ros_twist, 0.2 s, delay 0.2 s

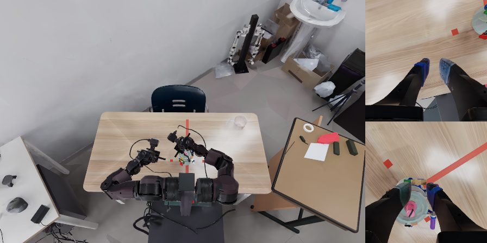R 337 51 150, 34 24 -91, 85 -50 19, 20. L 259 194 185, 40 -11 -91, -27 -96 0, 13. Camera -195 22 1337, 51 1 -86, 2 -100 0

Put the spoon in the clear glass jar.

right_twist: {linear: {x: 0.001, y: 0.002, z: -0.004}, angular: {x: 0.00, y: 0.00, z: 0.00}}
right_gripper: {position: 0.000}
left_twist: {linear: {x: 0.000, y: 0.000, z: 0.000}, angular: {x: 0.00, y: 0.00, z: 0.00}}
left_gripper: {position: 0.013}
